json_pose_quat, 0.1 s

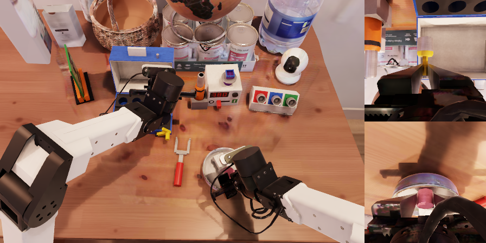R 267 -132 28, 47 24 -85, -46 89 0, 30. L 496 51 128, 87 -2 -49, 3 100 0, 8. Camera 4 -3 778, 49 1 -87, 3 -100 1
{"right": {"position": [0.267, -0.132, 0.028], "rotation": [0.265, -0.228, 0.935, 0.064], "gripper": 0.030}, "left": {"position": [0.496, 0.051, 0.128], "rotation": [0.504, 0.012, 0.864, -0.006], "gripper": 0.008}}

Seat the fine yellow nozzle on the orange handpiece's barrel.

{"right": {"position": [0.268, -0.131, 0.026], "rotation": [0.266, -0.228, 0.934, 0.064], "gripper": 0.021}, "left": {"position": [0.496, 0.013, 0.182], "rotation": [0.499, 0.079, 0.862, -0.042], "gripper": 0.000}}
